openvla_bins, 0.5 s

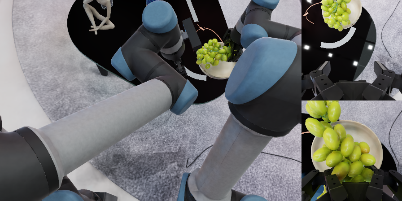R 325 -195 965, -12 42 90, 21 90 -39, 44. L 96 -135 793, 27 20 94, 30 91 -28, 85. Camera 882, 2 -43 -90

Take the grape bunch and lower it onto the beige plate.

128 131 133 128 129 128 14 128 128 128 128 128 128 255
